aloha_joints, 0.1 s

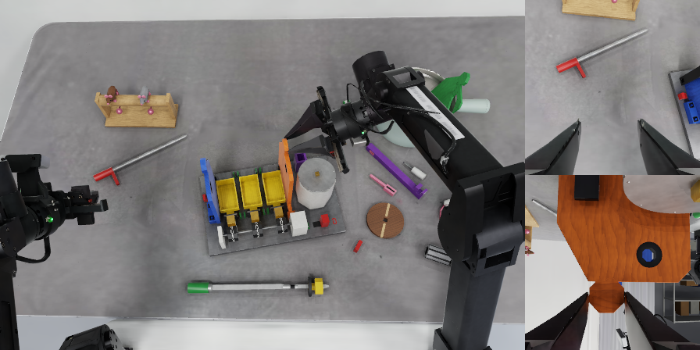R joints 15 120 102 -57 -67 104, 378 -25 176, -18 89 -43, -98 -20 -1, 26. L joints 19 55 58 -57 19 10, 251 332 214, 59 -10 -80, 1 -99 13, 40. Camera -1 2 866, 41 4 -91, 2 -100 -3
[0.329, 0.957, 1.014, -1.002, 0.332, 0.178, 0.45, 0.270, 2.087, 1.778, -0.988, -1.162, 1.811, 0.29]

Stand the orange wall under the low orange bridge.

[0.329, 0.957, 1.014, -1.002, 0.332, 0.178, 0.45, 0.274, 2.073, 1.756, -0.979, -1.154, 1.818, 0.00]
